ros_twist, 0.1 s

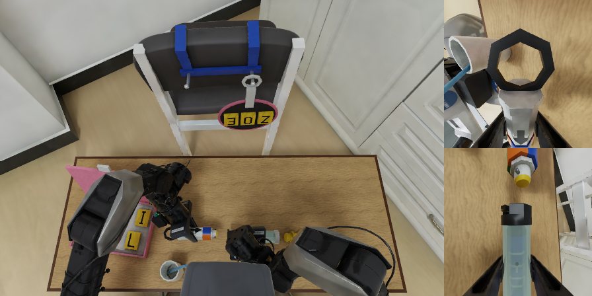R 283 -65 381, 51 7 -86, 86 -2 51, 32. L 287 98 390, -42 -45 -79, 88 1 -48, 32. Camera 160 -1 1276, 41 3 -91, 2 -100 -2

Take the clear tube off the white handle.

right_twist: {linear: {x: 0.000, y: 0.000, z: 0.000}, angular: {x: 0.00, y: 0.00, z: 0.00}}
right_gripper: {position: 0.016}
left_twist: {linear: {x: 0.000, y: 0.000, z: 0.000}, angular: {x: 0.00, y: 0.00, z: 0.00}}
left_gripper: {position: 0.018}
